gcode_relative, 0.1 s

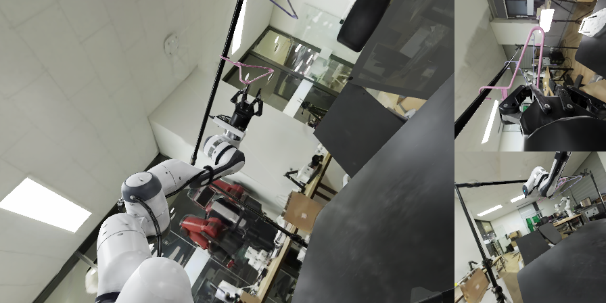R 786 -61 552, 27 -96 0, 1 0 -100, 41. Camera -57 -547 340, 69 70 19, 47 -24 -85

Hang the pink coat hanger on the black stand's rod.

G91 G1 X-4.3 Y6.3 Z1.9 A0.0 B0.0 C0.0 S39.8
